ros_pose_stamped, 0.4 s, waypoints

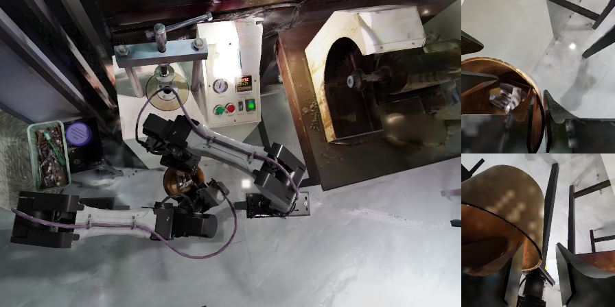R 125 -36 67, -16 3 -99, 92 -35 -16, 39. L 50 -53 50, 57 -49 -66, -75 -63 -18, 9. Camera 1 -7 1027, 16 -14 -98, -4 -99 14
right_pose: {position: {x: 0.1247, y: -0.0355, z: 0.0670}, orientation: {x: -0.819, y: -0.568, z: 0.059, w: 0.057}}
right_gripper: {position: 0.0392}
left_pose: {position: {x: 0.0501, y: -0.0527, z: 0.0505}, orientation: {x: 0.808, y: -0.417, z: 0.404, w: 0.097}}
left_gripper: {position: 0.0086}

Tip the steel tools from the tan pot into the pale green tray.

right_pose: {position: {x: 0.1635, y: -0.0834, z: 0.1236}, orientation: {x: -0.830, y: -0.553, z: 0.050, w: 0.059}}
right_gripper: {position: 0.0390}
left_pose: {position: {x: 0.0503, y: -0.0274, z: 0.0454}, orientation: {x: 0.822, y: -0.401, z: 0.395, w: 0.088}}
left_gripper: {position: 0.0000}
